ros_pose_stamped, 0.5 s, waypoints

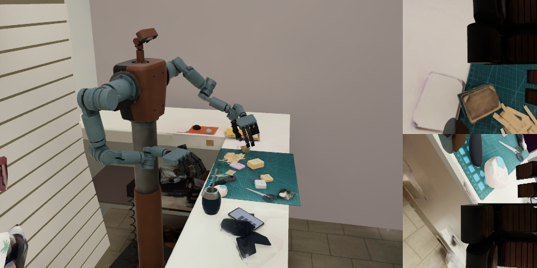R 376 -213 88, 31 19 -93, -66 75 -6, 83, tips -75 -61 116, -96 -156 118, -74 -170 114, -14 -81 61, 6 -92 53. L 495 325 67, 11 18 -98, 76 -65 -4, 92, tips -77 63 115, -95 167 113, -71 180 110, -12 82 61, 8 92 53. Camera 949 -1674 855, -32 88 -34, 94 35 0
right_pose: {position: {x: 0.3764, y: -0.2132, z: 0.0882}, orientation: {x: -0.354, y: 0.917, z: 0.034, w: 0.180}}
right_gripper: {position: 0.0832}
right_thumb: {thumb_x: -0.0749, thumb_y: -0.0615, thumb_z: 0.1163}
right_index: {index_x: -0.0964, index_y: -0.1563, index_z: 0.1181}
right_middle: {middle_x: -0.0737, middle_y: -0.1704, middle_z: 0.1144}
right_ring: {ring_x: -0.0142, ring_y: -0.0814, ring_z: 0.0610}
right_little: {little_x: 0.0056, little_y: -0.0917, little_z: 0.0526}
left_pose: {position: {x: 0.4952, y: 0.3249, z: 0.0674}, orientation: {x: -0.904, y: -0.414, z: -0.086, w: 0.060}}
left_gripper: {position: 0.0923}
left_thumb: {thumb_x: -0.0767, thumb_y: 0.0633, thumb_z: 0.1147}
left_index: {index_x: -0.0949, index_y: 0.1667, index_z: 0.1133}
left_middle: {middle_x: -0.0714, middle_y: 0.1802, middle_z: 0.1101}
left_ring: {ring_x: -0.0121, ring_y: 0.0824, ring_z: 0.0611}
left_little: {little_x: 0.0083, little_y: 0.0916, little_z: 0.0527}

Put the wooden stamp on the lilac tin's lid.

right_pose: {position: {x: 0.3764, y: -0.2133, z: 0.0881}, orientation: {x: -0.354, y: 0.917, z: 0.035, w: 0.180}}
right_gripper: {position: 0.0850}
right_thumb: {thumb_x: -0.0744, thumb_y: -0.0621, thumb_z: 0.1159}
right_index: {index_x: -0.0964, index_y: -0.1562, index_z: 0.1182}
right_middle: {middle_x: -0.0736, middle_y: -0.1702, middle_z: 0.1144}
right_ring: {ring_x: -0.0142, ring_y: -0.0817, ring_z: 0.0616}
right_little: {little_x: 0.0056, little_y: -0.0917, little_z: 0.0528}
left_pose: {position: {x: 0.4978, y: 0.3220, z: 0.0496}, orientation: {x: -0.903, y: -0.418, z: -0.083, w: 0.061}}
left_gripper: {position: 0.0832}
left_thumb: {thumb_x: -0.0760, thumb_y: 0.0658, thumb_z: 0.1134}
left_index: {index_x: -0.0926, index_y: 0.1618, index_z: 0.1143}
left_middle: {middle_x: -0.0687, middle_y: 0.1740, middle_z: 0.1117}
left_ring: {ring_x: -0.0121, ring_y: 0.0823, ring_z: 0.0610}
left_little: {little_x: 0.0083, little_y: 0.0917, little_z: 0.0528}
